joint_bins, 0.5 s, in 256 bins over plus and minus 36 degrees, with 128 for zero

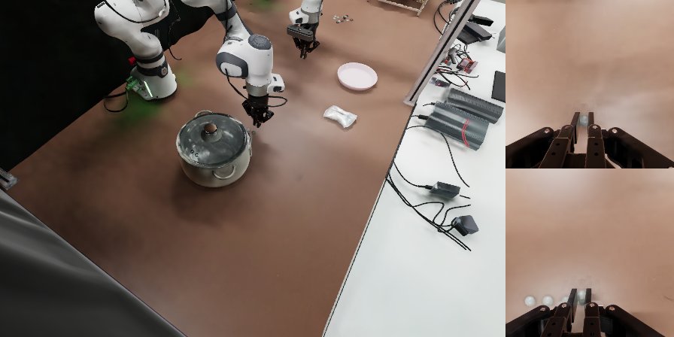R joints -20 19 21 -139 -16 155 -74, 489 -494 40, 0 -1 -100, 100 -5 0, 15. L joints -29 46 -26 -91 25 132 30, 458 1 45, 1 0 -100, -100 7 -1, 14. Camera 857 -1143 855, -28 47 -84, 85 52 0

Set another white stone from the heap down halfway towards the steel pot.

130 135 125 133 123 130 131 0 128 131 128 129 130 130 127 1
